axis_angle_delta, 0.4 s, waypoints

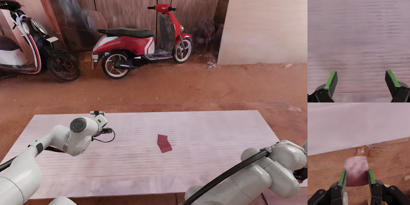R 190 -1042 125, -30 -14 -94, -5 -99 16, 46. L 460 270 340, 47 0 -88, 1 -100 0, 91. Camera -81 -31 1159, 70 -5 -71, -4 -100 2

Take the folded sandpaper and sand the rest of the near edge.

right position: 3.2 1.3 -2.8; rotation: 0.16 -0.97 0.17 20.9; gripper: 0.6
left gripper: 9.1
